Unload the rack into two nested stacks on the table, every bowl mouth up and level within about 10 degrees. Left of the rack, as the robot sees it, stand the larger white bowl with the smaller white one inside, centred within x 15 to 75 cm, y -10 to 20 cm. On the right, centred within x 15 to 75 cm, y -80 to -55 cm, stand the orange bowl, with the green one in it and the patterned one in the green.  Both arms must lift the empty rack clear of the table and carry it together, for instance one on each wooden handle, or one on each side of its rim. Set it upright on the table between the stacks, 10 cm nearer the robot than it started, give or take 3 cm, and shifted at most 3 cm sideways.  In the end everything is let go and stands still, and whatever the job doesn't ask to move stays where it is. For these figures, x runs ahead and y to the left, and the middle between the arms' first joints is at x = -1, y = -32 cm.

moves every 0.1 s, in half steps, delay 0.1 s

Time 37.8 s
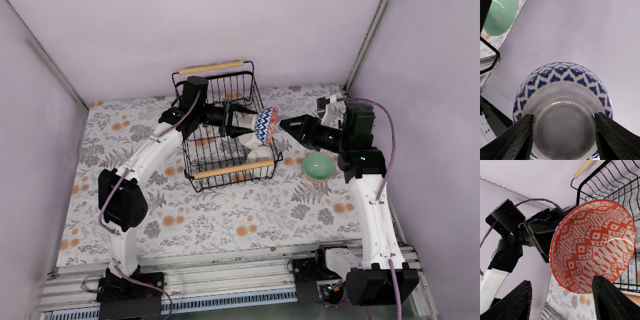C561 R528664366421529554547585523046 L510680382597524499519428567049

L499510504
L499504504
hold
L500496500
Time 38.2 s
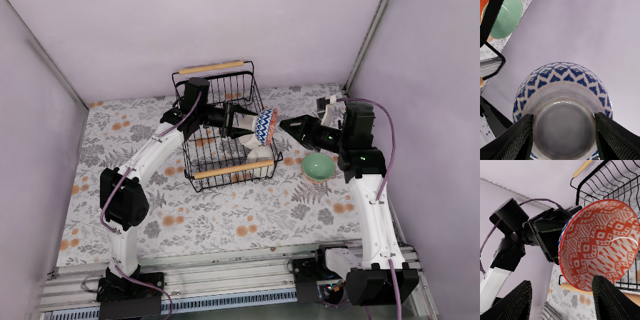C561 R528664366421530554547585523046 L510682382597525499519429568049

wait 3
R482508512
R467514522500498498500
R467514524
R470516532
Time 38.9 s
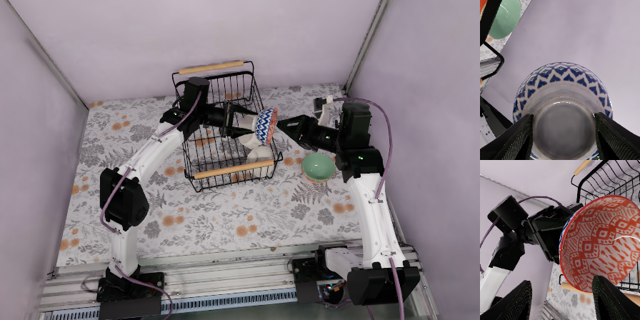C561 R524665367420531551548585524046 L510682382597525499519429568049

R478512533
R476510531
R481510526
R485510522
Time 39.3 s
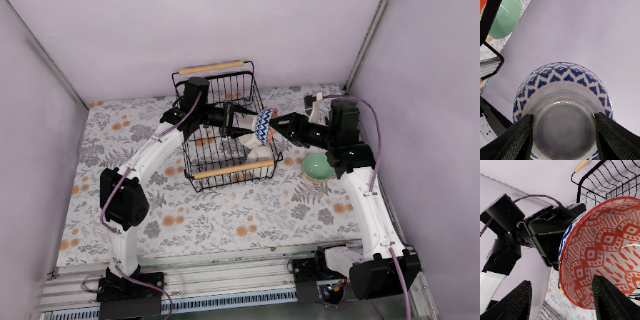C561 R521666370420531552548584524046 L510682382597525499519429568049

R487510521
R485512520
R483514520
R488514519
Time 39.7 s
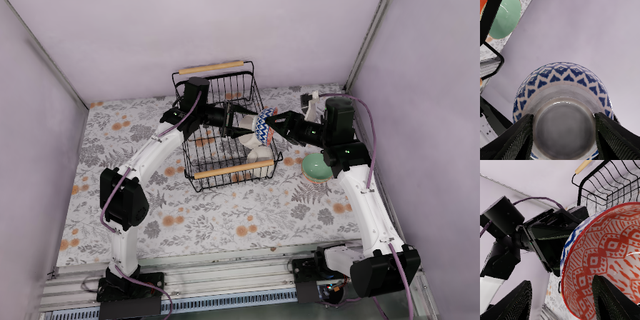C561 R519667371421531552548584524046 L510682382597525499519429568049

R490512517
R490512517
R490510513
R493510511
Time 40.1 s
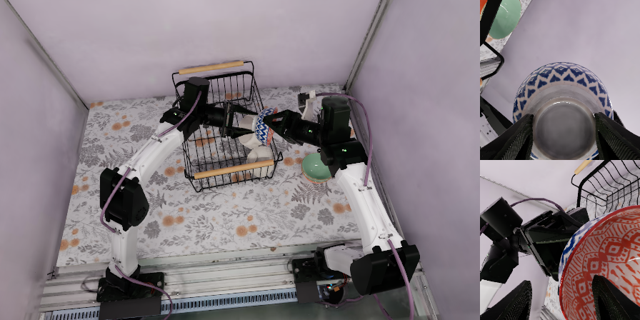C561 R517667373421531553549584524046 L510682382597525499519429568049

R497510510
R497510510
R497510508
R497508508
